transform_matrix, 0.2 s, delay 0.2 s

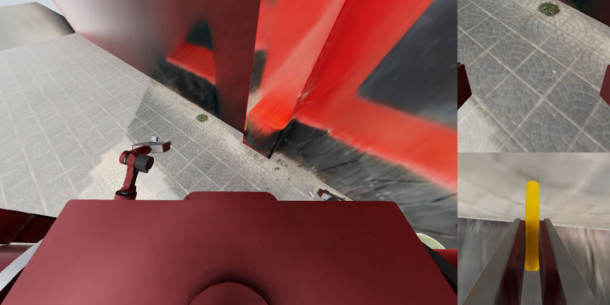R 377 -754 66, 60 -33 -72, 48 88 0, 9. L 566 423 449, 74 2 -67, 2 -100 0, 92. Base. Camera 96 -1 1086, 53 1 -84, 1 -100 -1
right matrix: -0.635 0.481 0.605 0.377 0.349 0.877 -0.331 -0.754 -0.689 0.001 -0.724 0.066; gripper: 0.009
left matrix: 0.667 0.024 0.744 0.566 0.016 -1.000 0.018 0.423 0.745 0.000 -0.668 0.449; gripper: 0.092
base: 0.000 0.000 0.000

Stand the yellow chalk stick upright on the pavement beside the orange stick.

right matrix: -0.635 0.480 0.605 0.377 0.348 0.877 -0.331 -0.753 -0.689 0.000 -0.724 0.062; gripper: 0.000
left matrix: 0.669 0.021 0.743 0.566 0.015 -1.000 0.015 0.423 0.743 0.001 -0.669 0.449
